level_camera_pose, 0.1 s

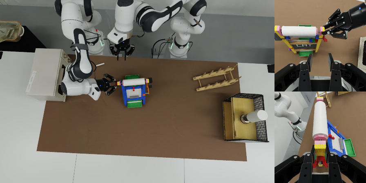R -132 1127 370, 74 60 29, 8 35 -93, 25. L -94 975 475, -13 93 -34, -99 -16 -6, 39. Camera 1449, 0 96 27, 100 0 0
R467782343574560529508535407025 L476744369487593466401484494039

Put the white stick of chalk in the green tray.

R467782342574560529508535407000 L476747375479591465403484518039
